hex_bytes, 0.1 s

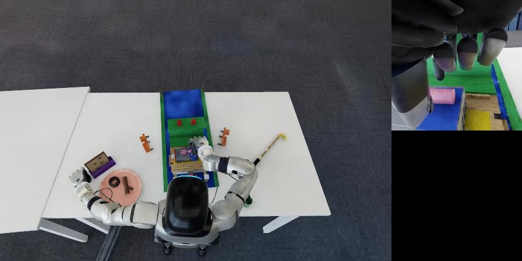R 3 998 496, -25 97 -6, 19 -1 -98, 34, tips -14 -74 125, -14 -121 125, -1 -83 78, 13 -85 73, 29 -88 66. L -490 1104 406, 20 84 50, -72 -22 66, 19, tips 21 75 132, 19 106 130, 19 80 82, 32 83 74, 44 86 63. Camera 1119, 2 86 51, 100 -2 0

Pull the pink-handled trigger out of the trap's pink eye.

80B802812800800800A268008008008008008008008008008008008008008008007D67F38198247EF832CCD800800800800800800800800800800800800800800800
